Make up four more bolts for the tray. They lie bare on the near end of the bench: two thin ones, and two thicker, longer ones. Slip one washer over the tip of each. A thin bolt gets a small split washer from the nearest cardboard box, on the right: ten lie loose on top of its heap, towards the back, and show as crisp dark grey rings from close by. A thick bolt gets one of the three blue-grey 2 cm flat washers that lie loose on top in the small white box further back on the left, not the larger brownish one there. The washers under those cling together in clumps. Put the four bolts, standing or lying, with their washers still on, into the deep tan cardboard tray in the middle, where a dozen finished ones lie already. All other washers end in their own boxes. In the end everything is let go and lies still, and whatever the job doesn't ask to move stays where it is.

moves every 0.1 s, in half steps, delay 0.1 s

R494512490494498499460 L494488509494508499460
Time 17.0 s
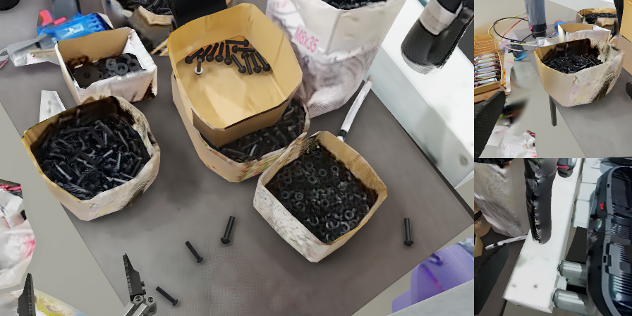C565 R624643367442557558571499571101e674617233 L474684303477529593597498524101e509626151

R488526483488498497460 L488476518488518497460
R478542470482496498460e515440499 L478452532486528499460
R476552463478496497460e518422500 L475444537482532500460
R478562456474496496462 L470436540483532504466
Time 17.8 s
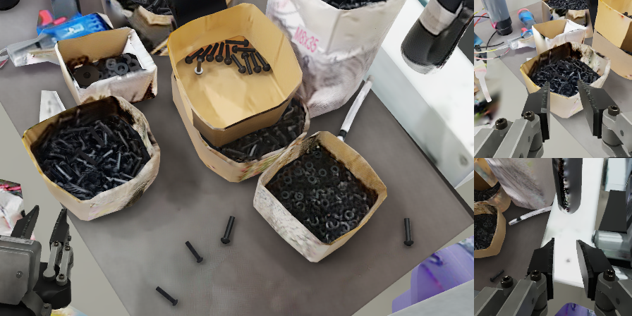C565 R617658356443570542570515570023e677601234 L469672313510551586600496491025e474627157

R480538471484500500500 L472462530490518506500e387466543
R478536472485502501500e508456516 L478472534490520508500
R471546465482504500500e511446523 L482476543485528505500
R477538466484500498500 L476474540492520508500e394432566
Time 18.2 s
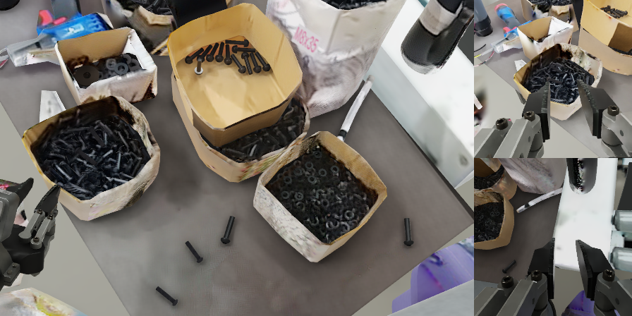C565 R613667350443575534571523566022e679593237 L467666319524559577597495474025e451621168

R475536467486502499500 L477486544490518508500e395404578
R469544464482506498500 L492500550482528506500
R470532468485502501500e507474522 L484496541490520508500
R468528472487504501500e509470525 L486504544490520508500
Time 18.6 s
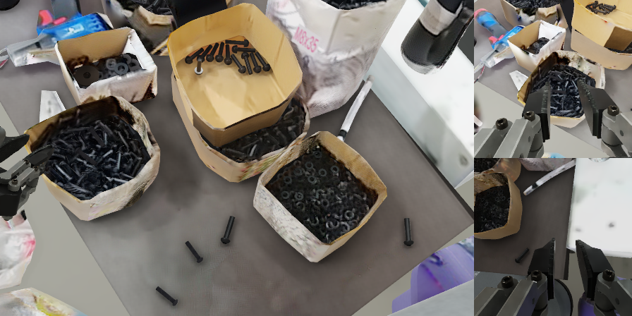C565 R608675344445579527573530561022e680589240 L465663328533566567591497459025e429603187

R467542464484508496500 L500510553484528507500
R469530468488502499500 L488508544489518510500
R466528469488504499500 L490518543489518510500
R463538467486510497500e509492531 L503526550486528509500
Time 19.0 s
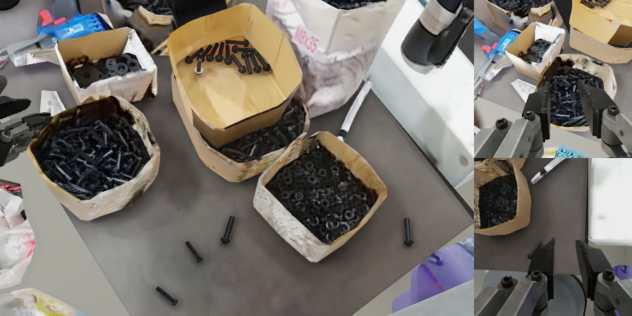C565 R602681338447582522576534555022e682586245 L465664337540573556583497445025e419582208

R464526469490504500500e508486529 L496516544489520510500
R465526465488504499500 L496520544491518510500
R459536466486510497500 L506528553489528510500
R462524469490504498500 L502518546494522509500
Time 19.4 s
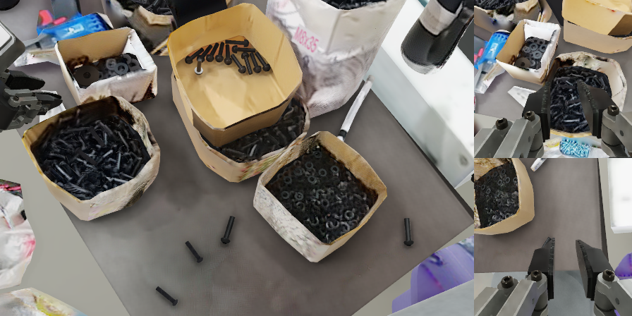C565 R596688333450585519580537547022e683586250 L466668346544579542572497431025e419569232

R464524471492506498500 L495522546493520511500
R460534470489510495500 L504530554491526510500
R462524469490506498500e509504547 L505520550494520509500
R469522474491508496500 L501524549496520509500
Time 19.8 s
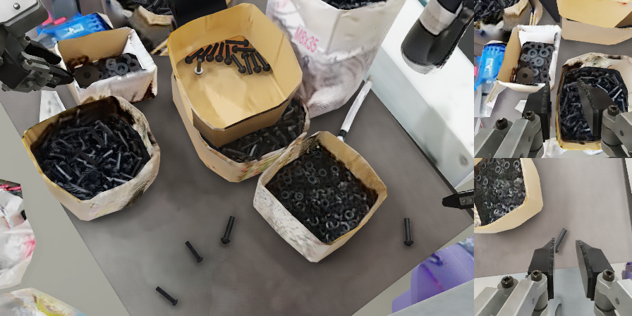C565 R589694327454587516584538539022e685588258 L468672356545584530559497420025e423564254

R470534470488512491500 L505530557495528511500
R471524475491506496500 L505522548496520509500
R478518480489508493500 L502520546496522509500
R486520489489514487500 L502524546495530511500
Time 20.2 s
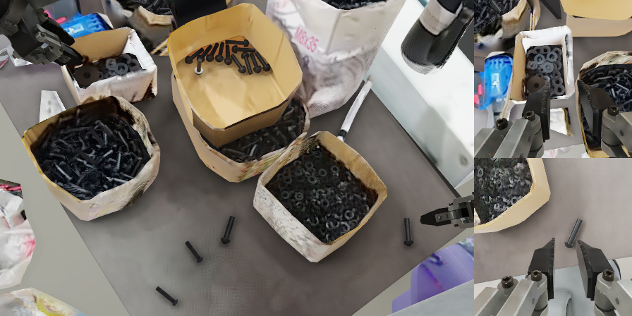C565 R584700323459590513589536529022e686590270 L469677364544588519545497411025e430565271

R484508490494506492500e499520547 L503516538498520510500
R488506491494508490500e497518549 L497512530500520510500
R491510494491514486500 L498512526499532512500
R489504493494506492500 L503508521498520508500
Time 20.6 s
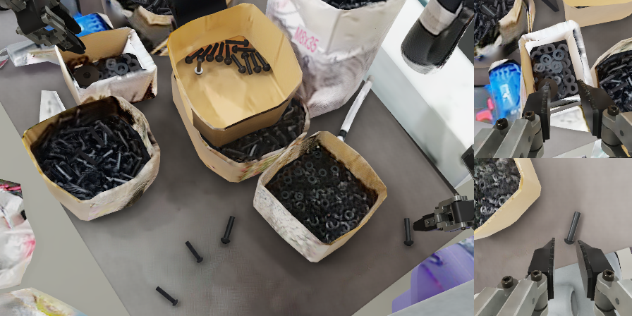C565 R582703321469594510594529518022e686594282 L470680371539591509526498404025e437568283

R494500499 L497502512
L494502501
hold
hold
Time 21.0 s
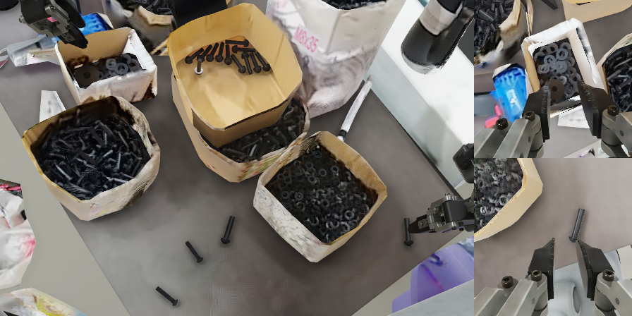C565 R581703320471595509595528516022e685594289 L470681373538592507521498402025e440569288

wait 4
R500502498499500498500 L510502500501508496500
R502504499495502497500 L520502501501518494500
R502506500493502494500 L532504505501526494500
R503508503494504490500 L539504509502532492500
R501506502495506488500 L539506509501534494500
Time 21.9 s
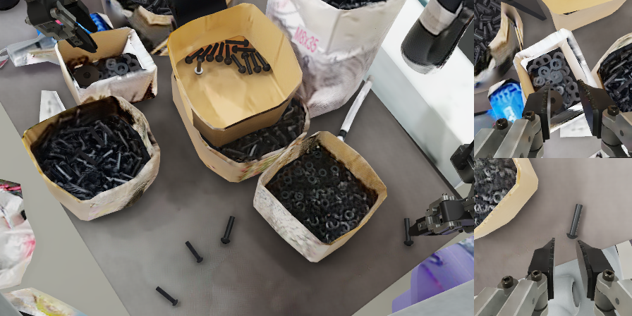C565 R582704320474596505596525514022e683594294 L475682372543591501506498400025e442573291

R502506499493506486500 L537510509502534499500
R502506499495506485500 L537514511502534499500
R500506500497506485500 L533522508502534500500
R500506498495504485500 L517530506503534503500
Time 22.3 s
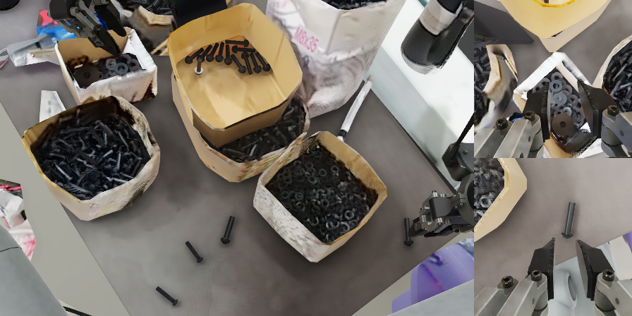C565 R582705319484599502598516507022e678593309 L482684372543590490481499402025e449579299

R502506500497506485500 L511532505503534505500
R501504504499506487500 L503540507503522505500
R500502498498504489500 L503544507501512502500
R502502500498502491500 L498540501501508502500
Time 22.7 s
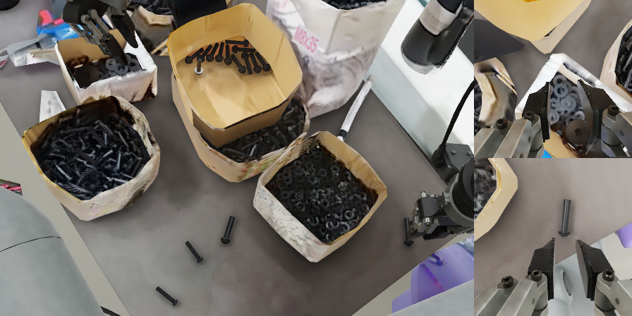C565 R583706319494600501600506503022e671592322 L484692373538591484461500408025e455585305

L500534502
R502502500501502496500 L501526502e498528500
L500522502e496528499
R501500496499500498500 L505514503
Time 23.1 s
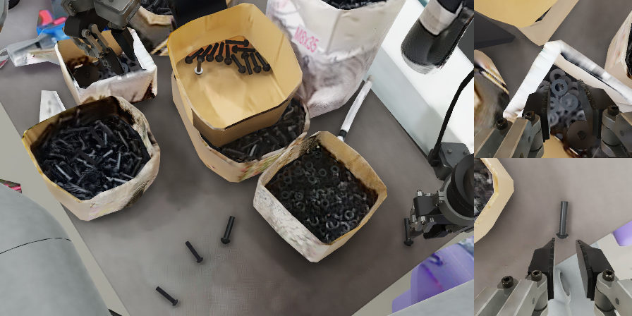C565 R583706319497600501600503501022e667592326 L484699372536592483459500409025e456591306

L501510502
R500500500499502498500 L501508502
L501508502
L501510502
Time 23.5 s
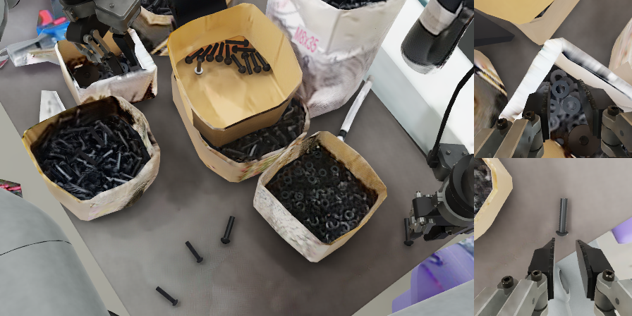C565 R583706319498600500600502501022e666592328 L484701372537591483459500409025e456593306

R502502499500500498500 L501510502
L501508502
L501504502
Le497510497
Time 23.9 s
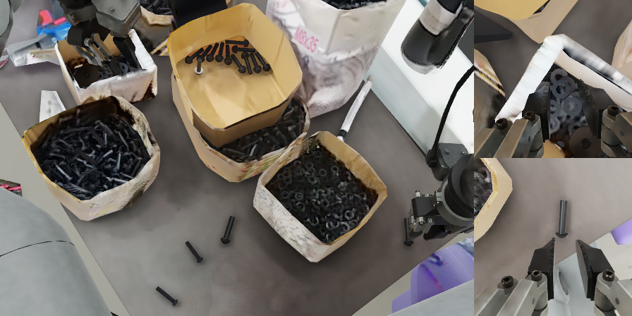C565 R583707319499600500600501501022e666592328 L484703373537591483459500409025e457595306

Le497508497
L503496503
hold
L497498503
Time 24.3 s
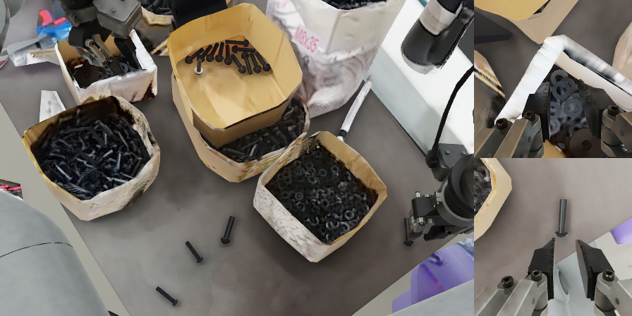C565 R583707319499600500600501501022e666592328 L484703372537591483459500409025e456595306

hold
hold
hold
hold
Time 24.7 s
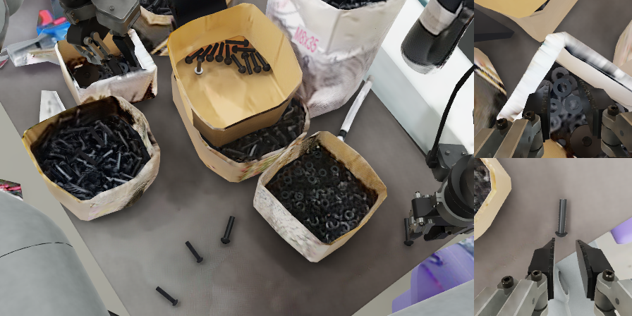C565 R583707319499600500600501501022e665592329 L484703373537591484459500409025e456596306

hold
R499514506 L502510499
R497528514 L502518499
R498530516 L502520499
R499526512 L498518500
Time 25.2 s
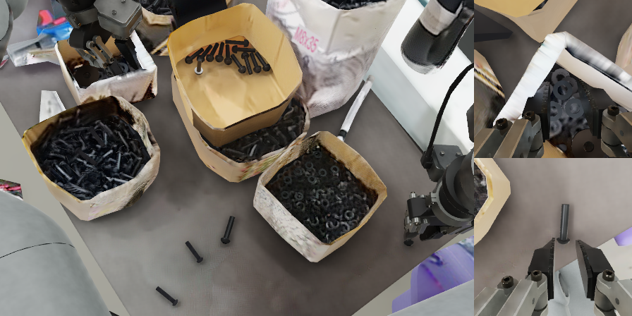C565 R583710320499600500600501501022e664593331 L485705373537591483459500409025e457597306

R500520508 L498514501
R501516504 L498510500
R500512502 L498506500
R498508501 L498504500
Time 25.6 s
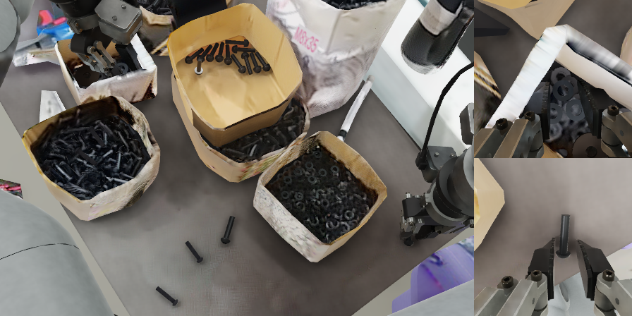C565 R583713321500600500600500501022e662593332 L485707373537591483459500409025e457599306

R498506501 L498504500
R498506501 L500504500
R498506501500500500478 L500504500500500500475
R498506501500500500478 L500504498500500500475
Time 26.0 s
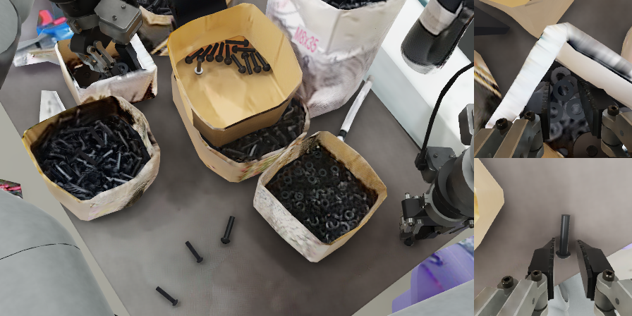C565 R583714321500600500600500501018e662594333 L484708373537591484459500409022e458599306

R500502502500500500486e494498507 L499502498500500500482
R500500502498500500493 L499502498498500500482
R501500502498500500493 L499502498498500500482
R501500502500500500493
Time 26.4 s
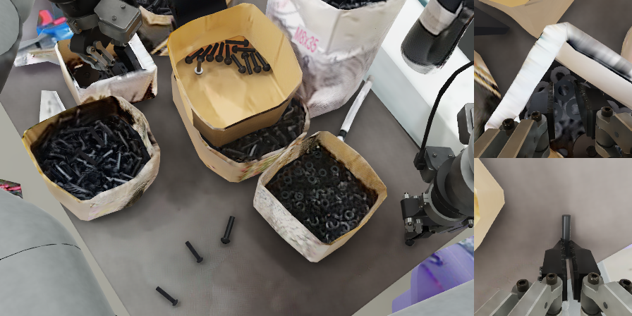C565 R583714321500600499600500501007e661593334 L484708373537591483459500409018e458599306

R500494502 L500496500
R500486502 L500488500
R498476501 L500476500
R498470501 L498466501
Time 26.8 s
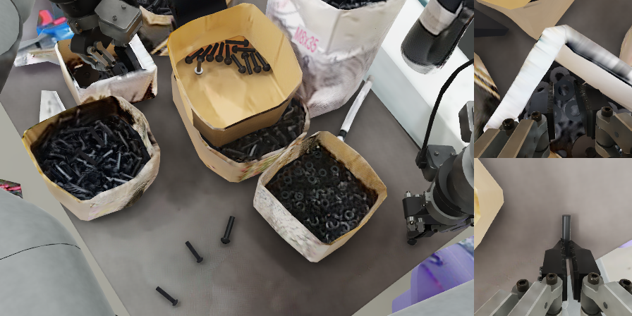C565 R583712321501600499600499501007e662593333 L485707372537591483459499409018e458599306

R495480503 L499474506
R495492503 L501486504
L501494502
L501492504
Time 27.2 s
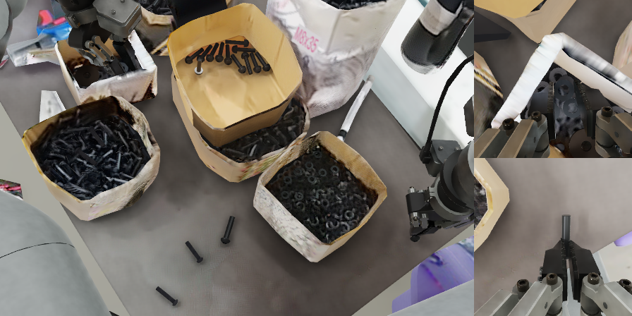C565 R583709321500600499600500501007e663592331 L484704372537591483459499409018e457596306

L499492504
L499492504
L499494504
L501496502
hold
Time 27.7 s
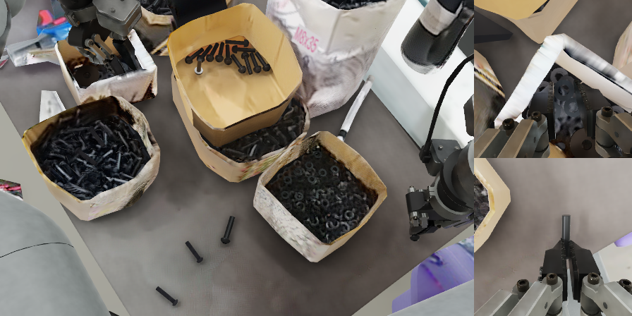C565 R583709321500600499600500501007e664591331 L484703373537591483459500409018e456595306

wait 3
R497484497499490504493 L500470500
R493466496496482509493 L500442500
R481450492495474511493 L500422502502498500490
R470440489497470514493 L501422496500496498490
R460438485496466516493 L505436481499496498490
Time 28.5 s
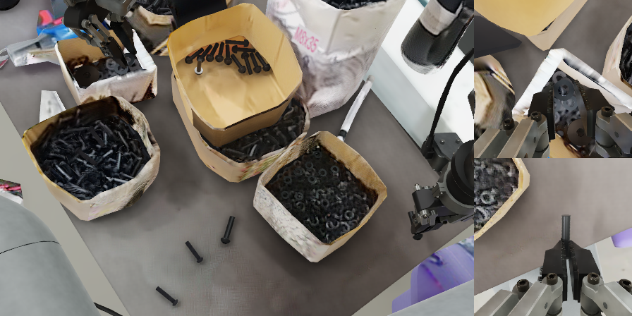C565 R580702319494600495598506517007e669590325 L484692373538591484460500408018e453588303

R457440482497466514493 L504450472500494498490
R452444485499468514493 L507460463499494498490
R448448486499466512493 L506464458499494498490
R465468492500478508493 L507480471
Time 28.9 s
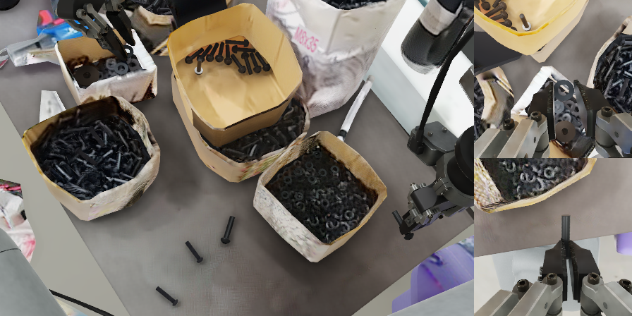C565 R571690315487599490590516540007e670588322 L485681368540591486466500406018e447579297

R460470495502480509493 L505480468499498498490
R449464490502472511493 L507478463499496498490
R458472494502478509493 L503480472e491462477
R458474496502480509493 L505480468498496500490e493460478
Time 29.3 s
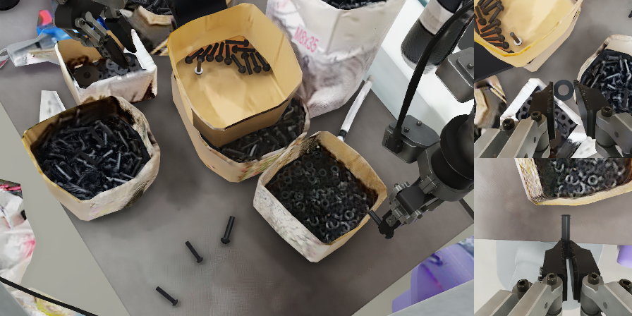C565 R563683313482598487580522555007e665585328 L486676362542590487469501405018e442573291

R446468495504472511493 L503478462498494500490
R455474500504478507493 L501482467
R454478502504480509493e462468532 L503484468499496498490
R441472498505474514493 L507480461499494498490
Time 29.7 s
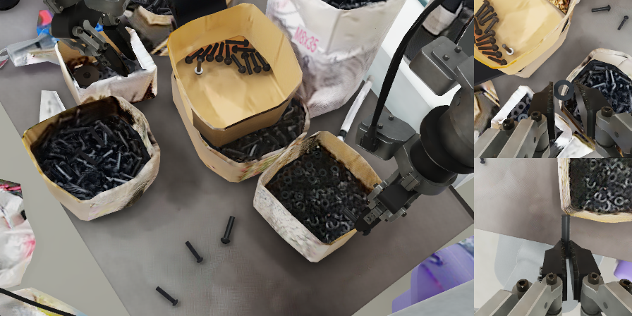C565 R553677311478596486568526568007e659581334 L487672356543589488472500404018e439566286

R458478504506482508493 L503482468e492468473
R454478504506482510493 L505480468500496500490e496466474
R438474500507474514493 L503478460498496500490
R452482501505480512493e463466518 L504482466
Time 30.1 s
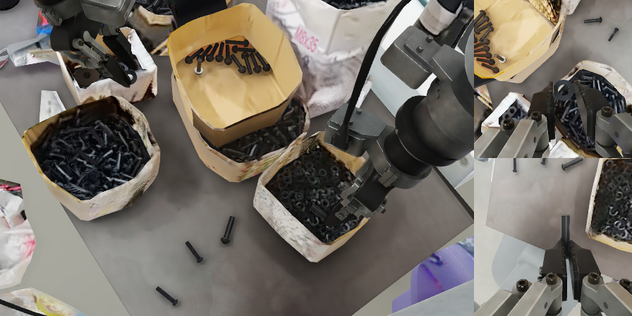C565 R542672311472595486554528580007e652576339 L488668350545589489476500403018e437561280

R452482501505482512493e468464513 L503484468499496498490
R444478503508478516493 L507478461499494498490
R456482502507484512493 L503482470
R457482500507484514493e473474508 L505482468500496498490
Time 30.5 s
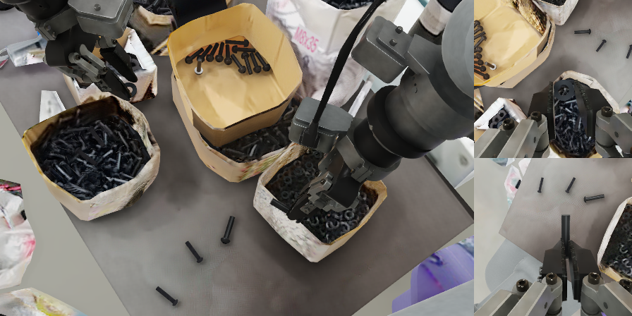C565 R532668311465592486538528588007e645571343 L488663344546588490479500402018e434558273

R440474500510478521493e469470509 L505478460500492498490
R460484505507486512493 L503482468e493478468
R458482503507486514493 L508480467499496498490e497480469
R440470500509480523493 L506476458499494498490
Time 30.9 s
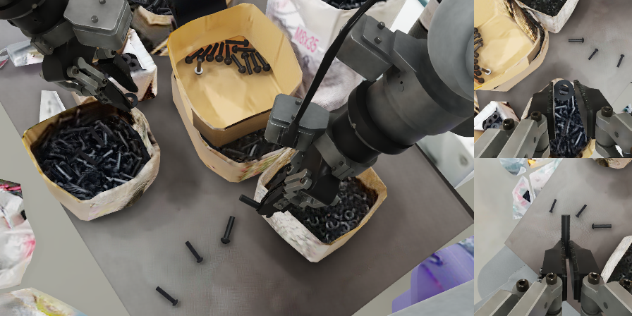C565 R522664310456589486523526594007e641567344 L489659338548587492484500401018e432554265

R461482499505488515493e484474500 L503484472
R471486499506490518493e493474494 L505482470500496498490
R466482504511484525493 L505476460499494498490
R470482497508482529493 L507468452499494498490
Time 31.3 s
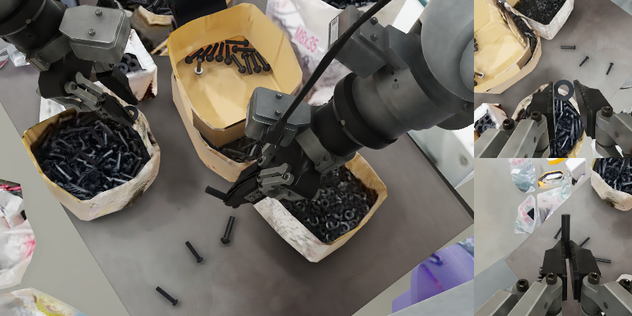C565 R513659311444582486508522597007e640566344 L490655331549587494488500401018e430552257

R476486496507484530493 L508470450499494498490
R485492494507486530493e536530486 L509470451501492496490
R491494494505486532493e537532484 L508470450501492496490
R495496495503488531493 L511470451499492498490
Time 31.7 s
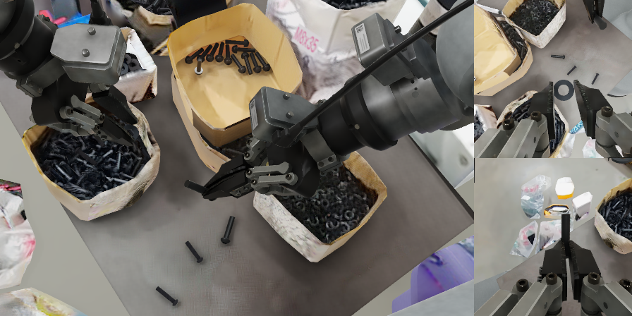C565 R507654310428568483491515599007e646572342 L491648322551586497494500400018e427551245

R494500499503490531493 L513470454499492498490
R494500501502492533493 L517472455501492496490
R496500501499496531493 L518474457501490494490
R500506500498498518493 L515484471501492496490
